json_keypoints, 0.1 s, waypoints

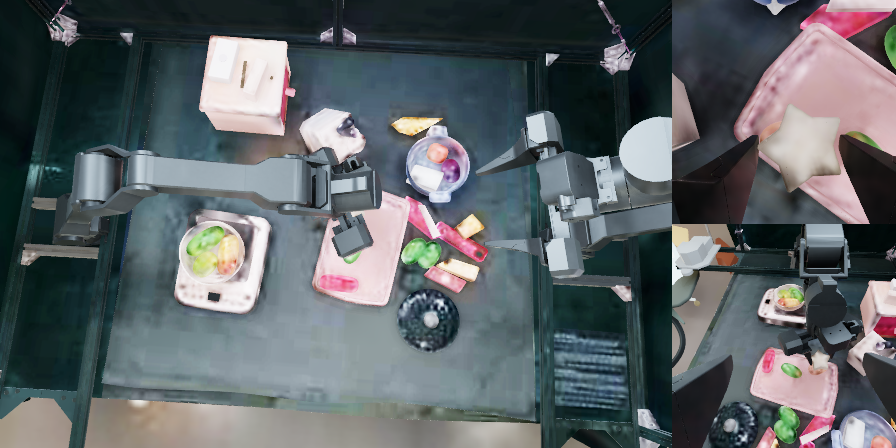R -20 -213 364, -8 82 -56, 100 9 -1, 86. L 45 -47 84, 16 -36 -92, -91 -41 0, 49. Camera -157 -26 925, 19 0 -98, 3 -100 0
{"right": {"points": [-10.1, -311.6, 431.8, -72.2, -217.6, 364.8, 33.2, -208.4, 363.5]}, "left": {"points": [26.0, -4.0, 194.8, 13.4, -61.1, 84.4, 76.6, -33.0, 84.4]}}

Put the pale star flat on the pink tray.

{"right": {"points": [-10.6, -312.5, 432.3, -73.2, -218.8, 365.1, 32.4, -209.0, 364.1]}, "left": {"points": [22.5, -23.0, 194.9, 10.7, -78.9, 84.7, 69.7, -54.9, 84.6]}}
